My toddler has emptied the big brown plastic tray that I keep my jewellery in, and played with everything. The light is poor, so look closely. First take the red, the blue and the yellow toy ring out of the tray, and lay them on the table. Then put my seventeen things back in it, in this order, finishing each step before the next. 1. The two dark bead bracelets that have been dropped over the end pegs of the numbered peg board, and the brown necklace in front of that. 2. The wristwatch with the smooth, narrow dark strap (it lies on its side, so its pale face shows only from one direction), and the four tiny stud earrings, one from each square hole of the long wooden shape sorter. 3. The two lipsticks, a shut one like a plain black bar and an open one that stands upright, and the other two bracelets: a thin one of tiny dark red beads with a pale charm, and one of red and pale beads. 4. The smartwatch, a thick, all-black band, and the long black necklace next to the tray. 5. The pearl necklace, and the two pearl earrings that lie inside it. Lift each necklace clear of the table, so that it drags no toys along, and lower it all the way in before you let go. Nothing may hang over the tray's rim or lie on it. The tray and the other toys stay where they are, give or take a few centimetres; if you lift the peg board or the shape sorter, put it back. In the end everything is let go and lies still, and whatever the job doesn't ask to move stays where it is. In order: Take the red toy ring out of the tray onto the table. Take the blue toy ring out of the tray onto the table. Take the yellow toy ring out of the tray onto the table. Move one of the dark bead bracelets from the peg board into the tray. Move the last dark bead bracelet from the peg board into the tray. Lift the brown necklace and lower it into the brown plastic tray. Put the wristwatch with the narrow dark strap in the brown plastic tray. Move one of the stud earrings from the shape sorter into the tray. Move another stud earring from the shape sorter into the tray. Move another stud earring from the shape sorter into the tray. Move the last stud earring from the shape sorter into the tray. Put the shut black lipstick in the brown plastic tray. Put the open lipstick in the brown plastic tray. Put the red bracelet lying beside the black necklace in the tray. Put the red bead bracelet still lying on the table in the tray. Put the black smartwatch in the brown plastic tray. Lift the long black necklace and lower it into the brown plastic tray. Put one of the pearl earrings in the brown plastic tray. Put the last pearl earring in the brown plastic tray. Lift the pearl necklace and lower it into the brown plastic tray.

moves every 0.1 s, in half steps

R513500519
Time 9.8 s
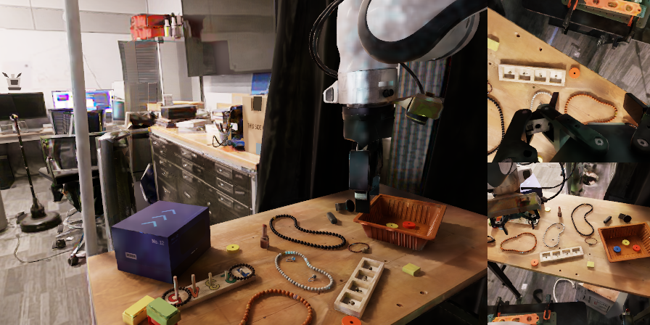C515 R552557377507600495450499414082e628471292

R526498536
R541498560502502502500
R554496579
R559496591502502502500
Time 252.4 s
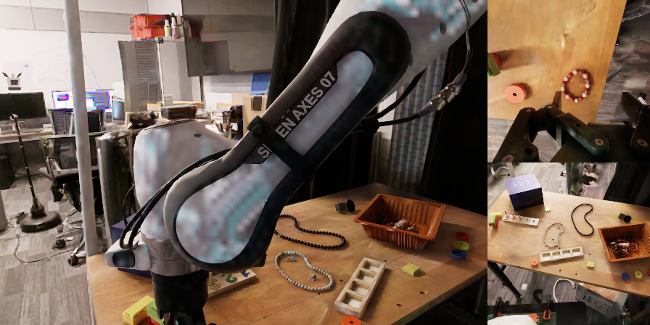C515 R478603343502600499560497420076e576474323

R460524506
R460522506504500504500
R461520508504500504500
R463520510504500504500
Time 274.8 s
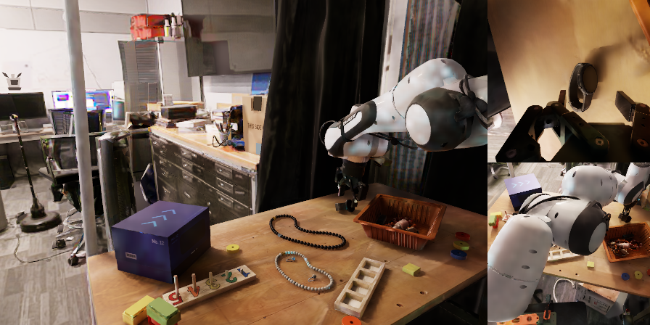C515 R588609516498597524535523409065e596518384

R499520526506498500500
R499520526506498500500
R499518524506498500500
R501518524506498500500
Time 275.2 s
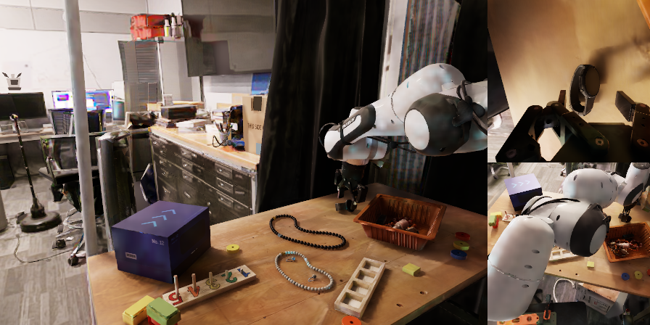C515 R588612517498597524535523409065e596520385

R501518524506498500500
R501518522506498500500
R499518522506498500500
R499516522506498500500
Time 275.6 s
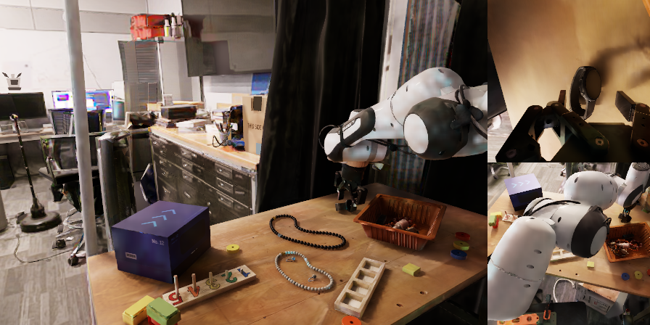C515 R588613517497597523535523409065e596521386

R499512522506498500500
R499508520506498500500
R499506520506498500500
R499506518506498500500
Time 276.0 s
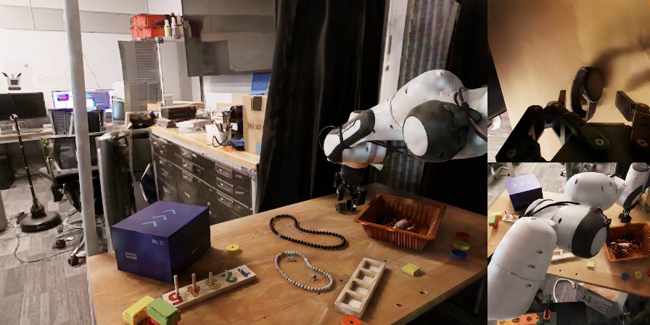C515 R588614518497597524535523409065e596523386

R501506518506498500500
R501506514506498500460
R501506510504498500460
R500502506502500500460
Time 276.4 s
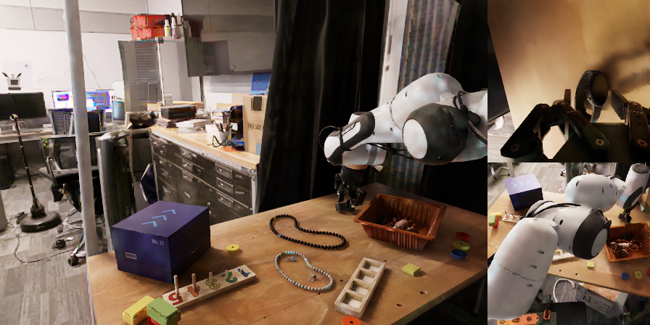C515 R588615520497596526536525410048e597524387

R498500502500500500460
R498498500500500500460
R500500498500500498460
R500500498500500498460
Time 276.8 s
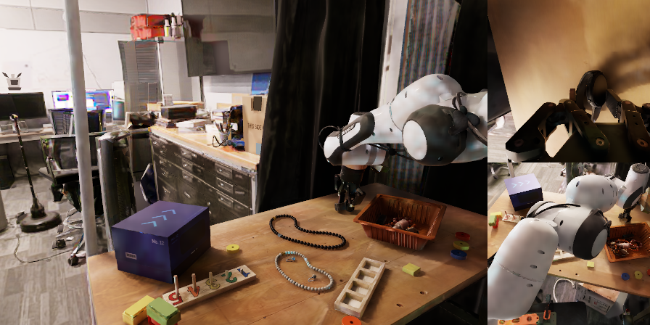C515 R588615520497596527536526410040e597524387

R500500498500500498460
hold
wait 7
R502500496
R506500496
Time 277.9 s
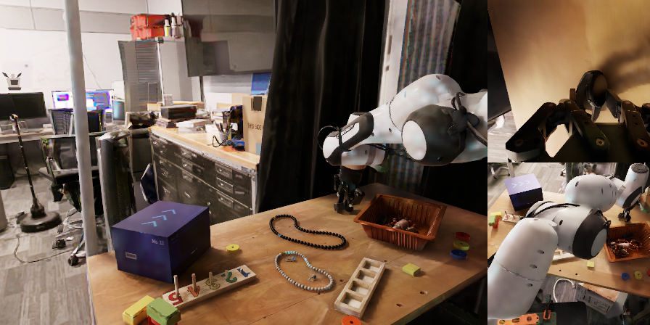C515 R587615520497596527536526411040e596524387

R506500496
R506500496
R506500496
R506474496
R504448496
R506414492
R505384486
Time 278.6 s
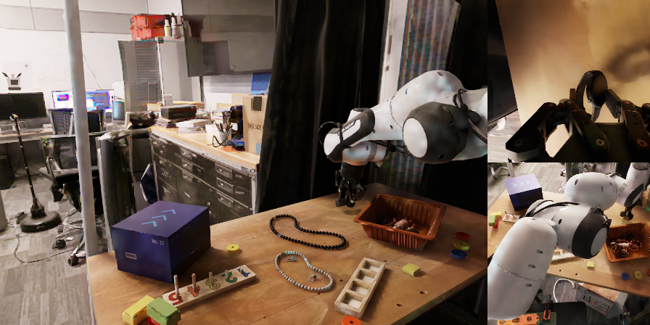C515 R589609522499596529537527411040e597522386

R518386465492498502490
R533398450488494501490
R550432433484490501490
R563460421482486501490
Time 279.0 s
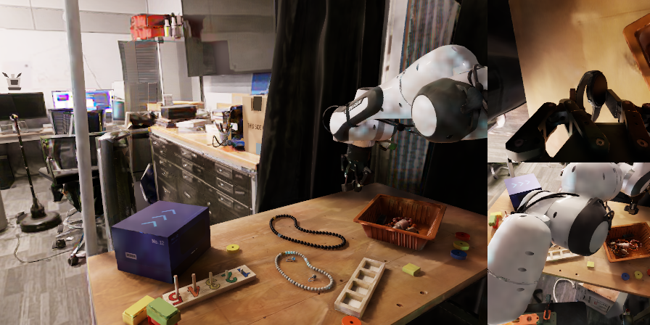C515 R595596518499597526539524411040e598513383

R569480416480484501490
R569490414480482501490
R565490414480482501490
R561488413482482501490
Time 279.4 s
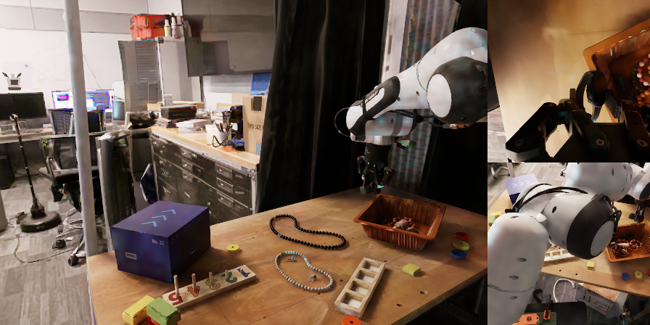C515 R607596508500598518545516412040e603505379

R559486413482480503490
R557484415484480503490
R559482415484480503490
R559482417484482503490
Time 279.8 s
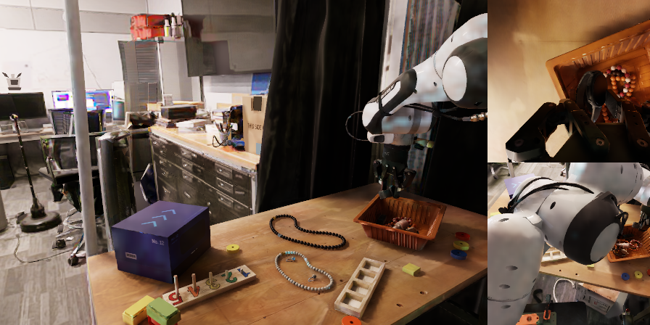C515 R619596497501599511552509415040e606500375

R557486419484482503490
R557488421484480503490
R552506427484480501490
R546520434486482501490
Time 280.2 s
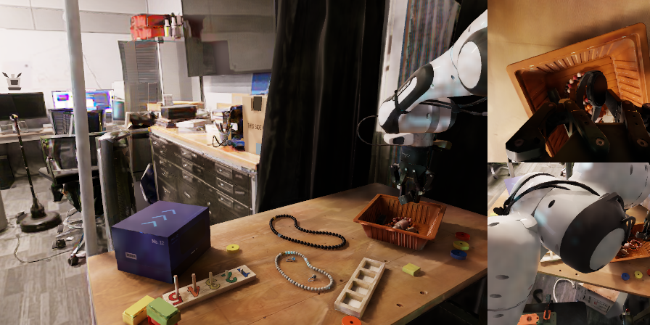C515 R629597487502600504558502419040e610496372

R527518453490486503490
R512528469494490504490
R501528482498494504490
R498530492500496504490
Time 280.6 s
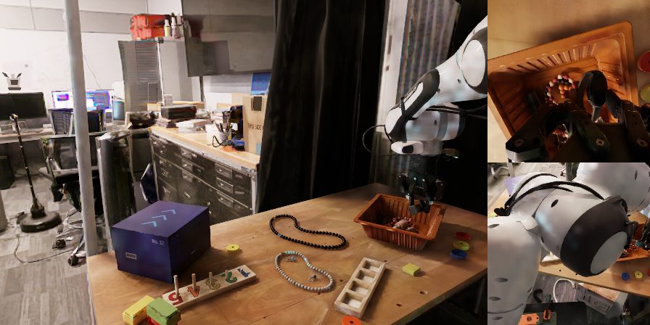C515 R633603481502600499560498420040e611495372

R498528498
R496524504502496504490
R495520510502496504490
R495518514502496504490
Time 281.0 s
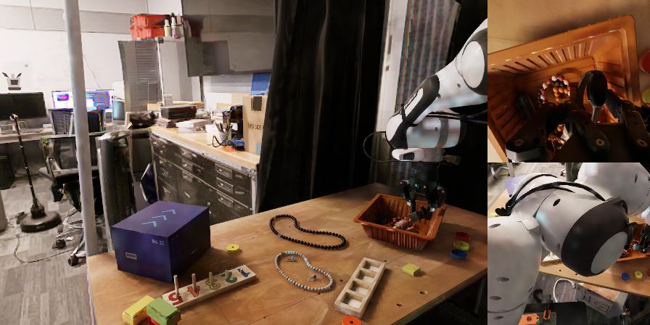C515 R633608480502600499561498420040e611496372

R493516516502496504490
R493516516504496504490
R493516516504496504490
R493512516504498506490
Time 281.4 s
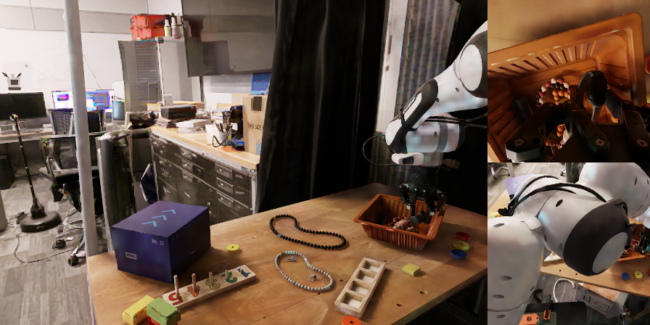C515 R633611480503600499561498421040e611497373

R493506514502498506490
R493500516502498506490
R493498516502498506517
R493496516502498506517
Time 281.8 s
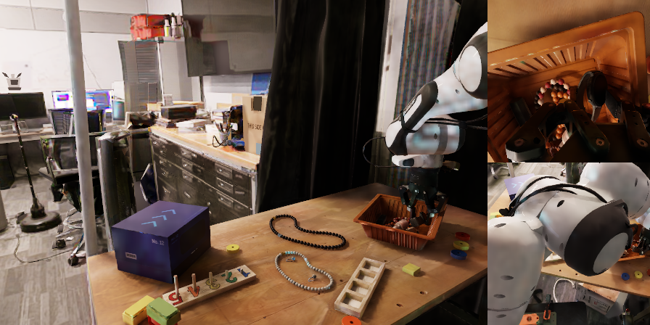C515 R634612479502600499561497421042e611497373

R493496518502498506517
R493496516502498504511
R495496514
R497500510
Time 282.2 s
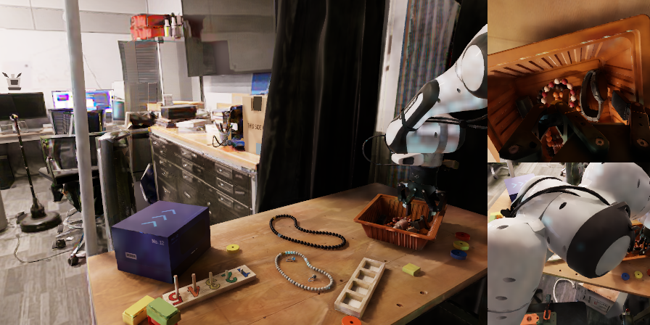C515 R633611481501600500562499421057e612497374

R498502506
R498504502
R498502498
R498500496
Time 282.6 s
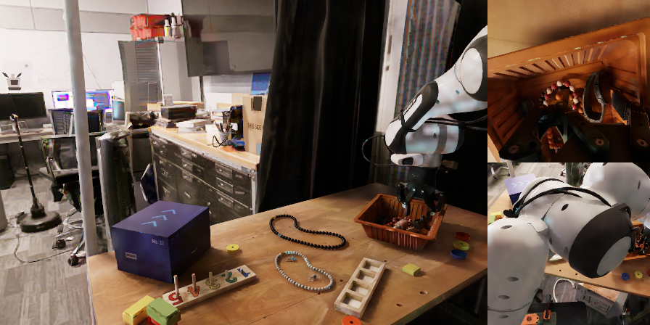C515 R633612482501600500562499421057e612498374

R498498496
R498496496
R500498498
hold
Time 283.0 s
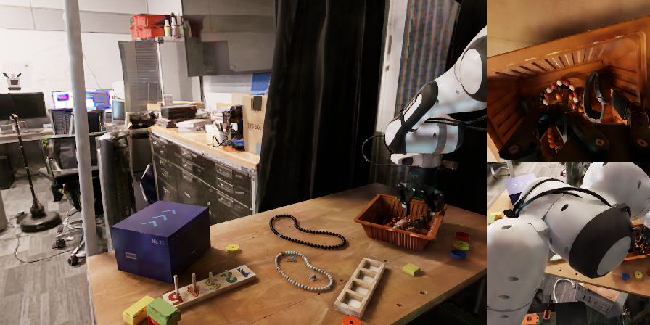C515 R633611482500600499562499421057e612498374

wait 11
R498472498
R498446498
R486422493
R475404489
R451416477502498500478
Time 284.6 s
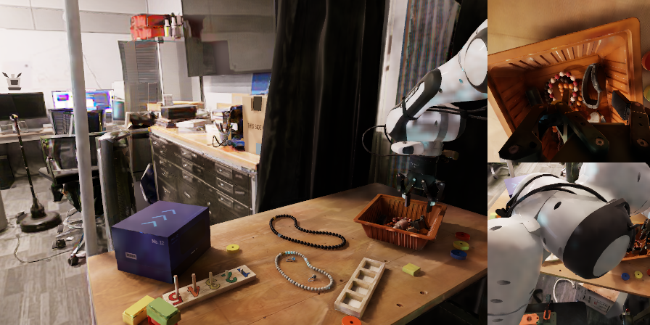C515 R631601482499600500562500422055e612494371

R432434468500498498478
R414466459500498498481
R407488451498498496490
R405500447
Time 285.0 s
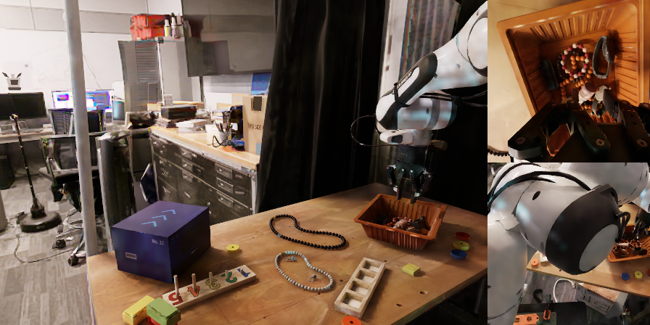C515 R619595478498600499564501423034e608489366

R409504447
R413502451502500494500
R416500453504500494500
R416498455504498494500
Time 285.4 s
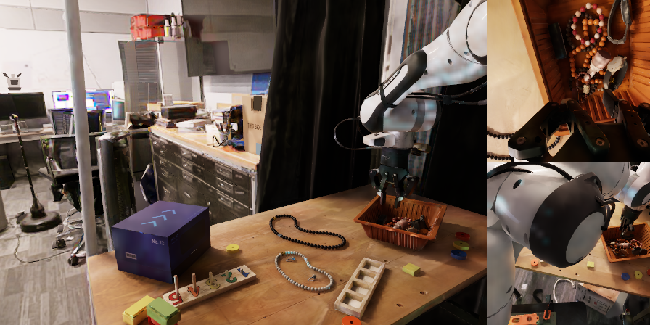C515 R604595472497600497565500424034e604486362

R416498455504498494500
R416498455506500494500
R416498457506500494500
R416498457506500494500
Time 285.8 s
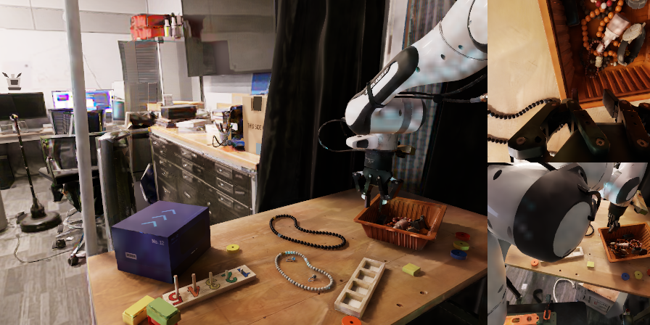C515 R590595467497600497567500426034e601483358

R416498457506500494500
R416500459506500494500
R418502459506498494500
R426514464506498494500
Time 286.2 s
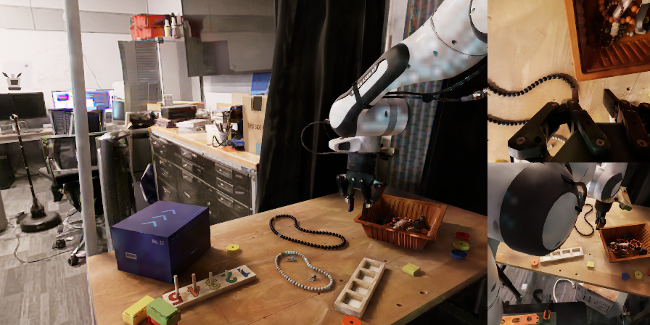C515 R576595461498600497568500427034e598481355

R438524468506500494500
R453528475506500494500
R471534484506502494500
R484534493506502494500
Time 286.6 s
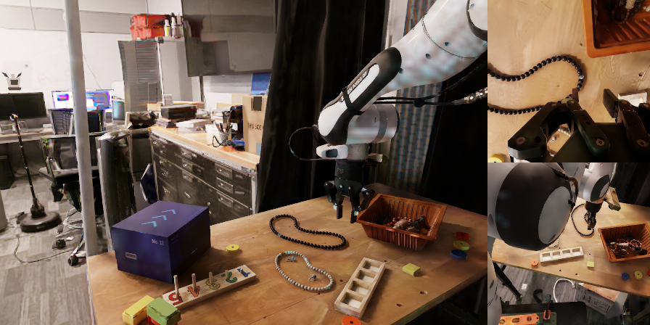C515 R568599457498600497569499428034e596481354

R492534500506502494500
R494532502506502496500
R494532504506502496500
R494530506506502496500
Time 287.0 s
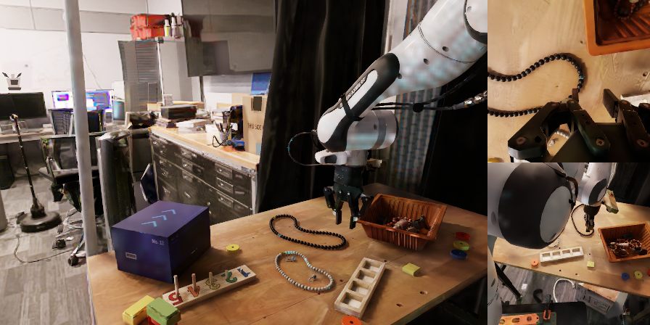C515 R568603456498600497569499428034e595481355

R492528506506502496500
R492526506506502496500
R494524506506502496500
R494518506506502496500
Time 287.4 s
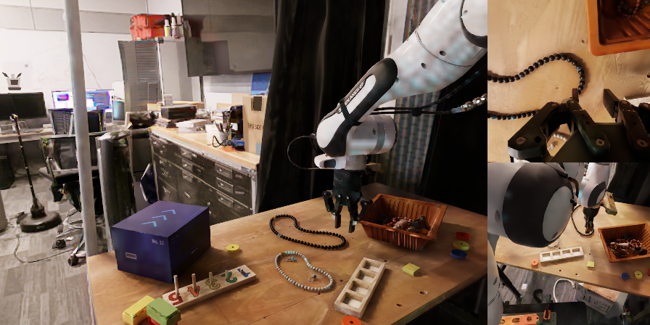C515 R567605455498600497569499428034e595482356

R496514506506504496500
R496510506506504496500
R496508506506502496500
R496508506506502496500
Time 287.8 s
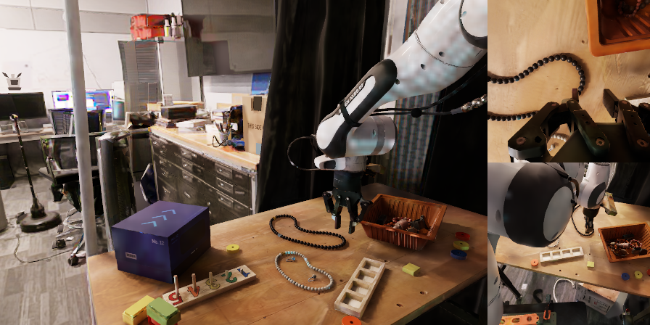C515 R567606456498600498569499428034e595482356

R496508506506502496500
R496508504504502496500
R498506502
R500504502
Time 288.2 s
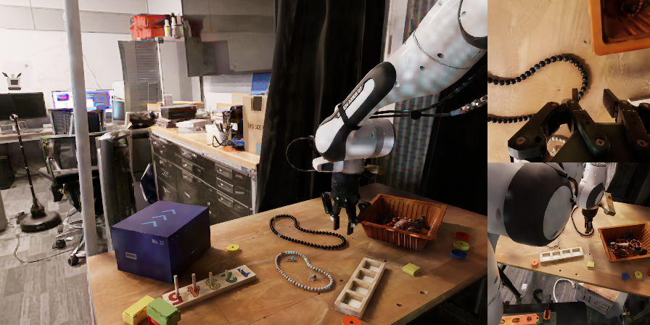C515 R567607456500600500568500427034e594483356

hold
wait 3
R504514502
R504528504
R504528504
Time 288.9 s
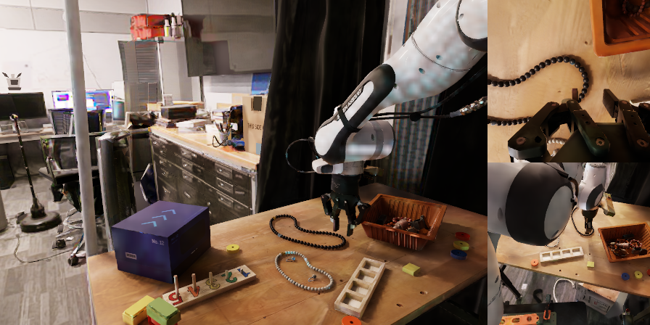C515 R567608456500600500568500427034e594483357

R506532504
R506530504
R506522504
R506520504
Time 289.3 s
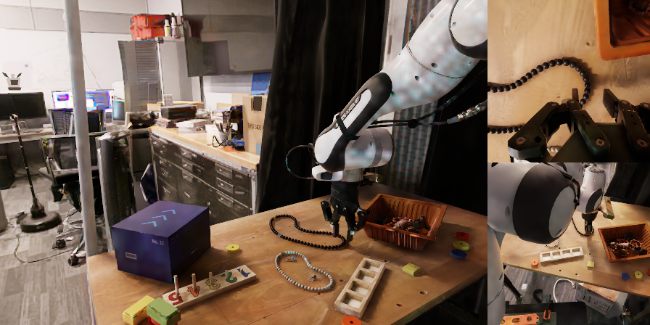C515 R567613456500600500568500427034e593485359

R506518504
R504512504
R504514504
R504514502
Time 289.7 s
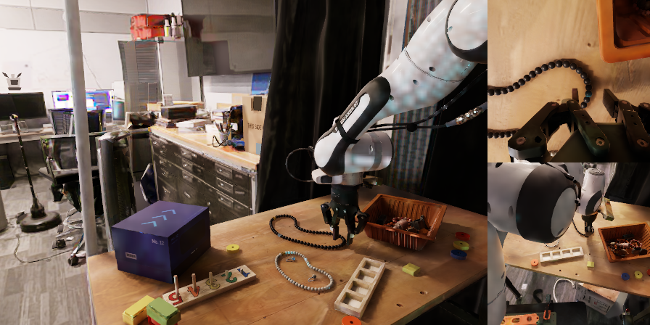C515 R567615457500600500568500427034e593486360

R504514502
R504514502
R504512502
R504508502
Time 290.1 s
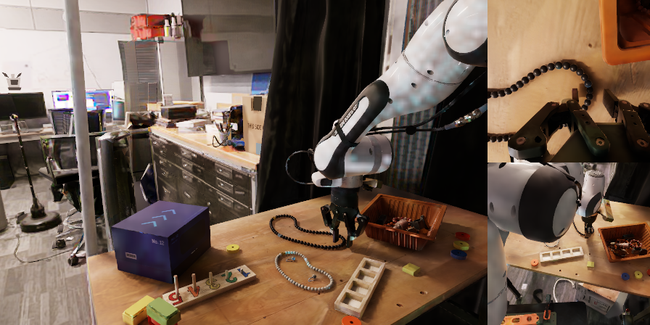C515 R567617457501600500568499427034e593486361

R504504502
R504502502
R504500502
R504500502
R502500502500500502466
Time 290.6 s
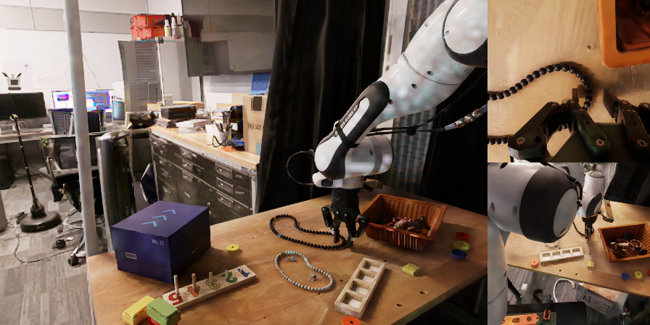C515 R568617457501600500568499427033e593487361

R500500502500498502466
R498500500500498502469
R496500500500498502478
R496500500500498502487
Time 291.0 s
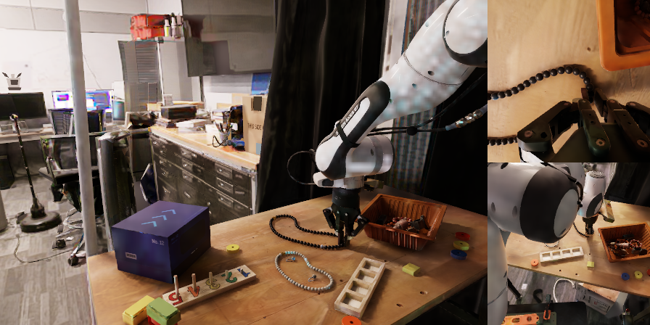C515 R568617457500600500568500427011e593487361

R496500500500500502490
R496500500500500500490
R496502500500500500490
R498502500
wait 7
R500482500
R500462500
R500424500
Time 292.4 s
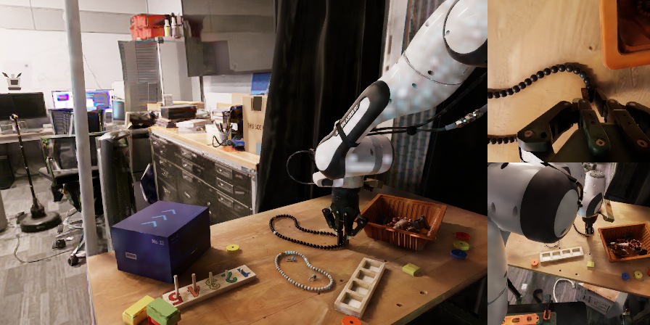C515 R567616457500600501568500427010e593486361

R500390498
R502350492
R503326488
R505314486
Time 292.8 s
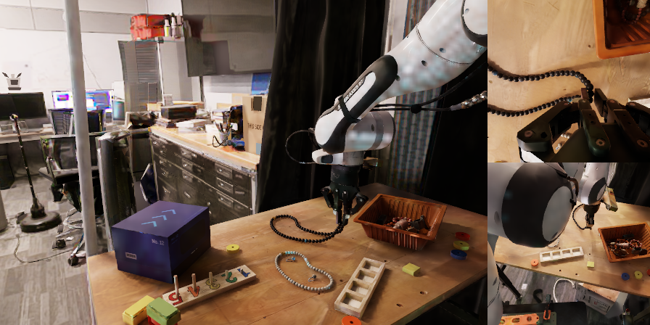C515 R566599459499600501569502427010e595481355

R507314484
R509318484
R511324485
R513326487
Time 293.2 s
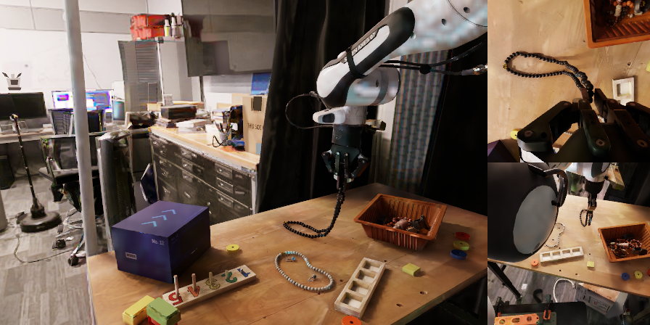C515 R566573458498600501569502428010e598476346

R513326489
R513326491496502496490
R515326491498502494490
R514328493498504494490
